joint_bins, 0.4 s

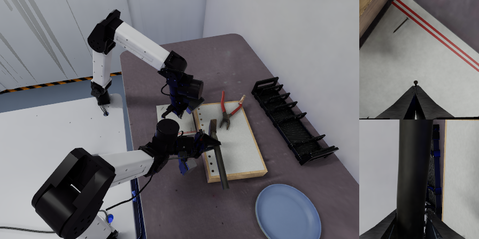R joints 41 96 40 40 47 105, 394 -115 150, 97 -10 -20, -20 9 -98, 21. L joints -34 111 86 -59 1 23, 318 85 62, 4 -7 -100, -83 -55 0, 0. Camera 209 -374 719, 13 55 -82, 97 -23 0

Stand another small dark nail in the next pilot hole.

128 128 128 128 128 128 0 131 103 88 197 154 126 0
